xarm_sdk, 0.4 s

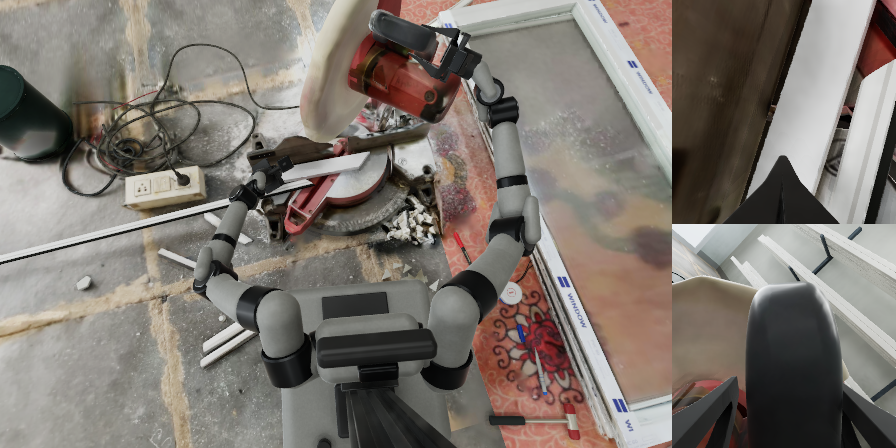R 619 -178 707, 46 87 18, 54 -44 72, 56. L 600 208 198, 53 -41 -74, -84 -40 -37, 0. Camera 5 53 1333, 32 -2 -95, -9 -100 -1
right.set_servo_cartesian([619.0, -177.9, 706.7, 76.2, -41.9, 161.2])
right.set_gripper_position(526)
left.set_servo_cartesian([599.6, 208.3, 197.5, -153.4, -33.8, -80.1])
left.set_gripper_position(0)

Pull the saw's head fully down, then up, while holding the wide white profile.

right.set_servo_cartesian([613.9, -159.1, 693.9, 79.1, -41.7, 162.1])
right.set_gripper_position(516)
left.set_servo_cartesian([599.8, 236.9, 193.2, -154.0, -36.6, -78.5])
